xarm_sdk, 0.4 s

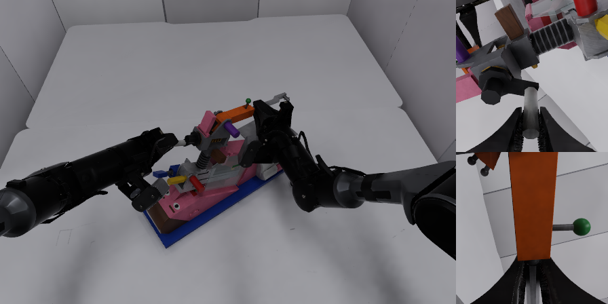R 502 -69 226, 94 34 7, 1 -22 98, 11. L 416 117 230, 68 -64 -37, 13 59 -79, 10. Camera 7 37 688, 63 -5 -77, -8 -100 0
right.set_servo_cartesian([501.6, -68.9, 226.4, 86.0, -11.9, 110.6])
right.set_gripper_position(93)
left.set_servo_cartesian([416.3, 117.0, 229.9, -114.8, 29.0, -146.0])
left.set_gripper_position(88)

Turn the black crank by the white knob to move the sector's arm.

right.set_servo_cartesian([501.5, -68.6, 226.6, 85.1, -12.4, 110.8])
right.set_gripper_position(205)
left.set_gripper_position(0)
